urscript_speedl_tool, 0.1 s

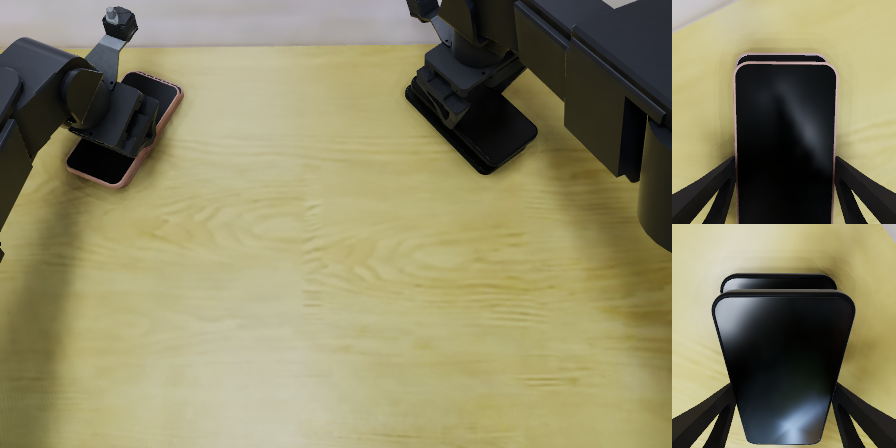R 159 723 510, 9 99 -7, 79 -3 62, 73. L -250 731 483, 13 94 31, 92 1 -40, 73. Camera 760, 0 90 44, 100 0 0

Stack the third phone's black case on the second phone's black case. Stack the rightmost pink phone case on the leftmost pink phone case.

speedl(in_tool([-0.004, -0.003, 0.031, 0.01, 0.00, -0.04]), a=5) # right
rq_move(172) # right
speedl(in_tool([-0.011, -0.001, 0.027, 0.00, 0.00, 0.00]), a=5) # left
rq_move(172) # left
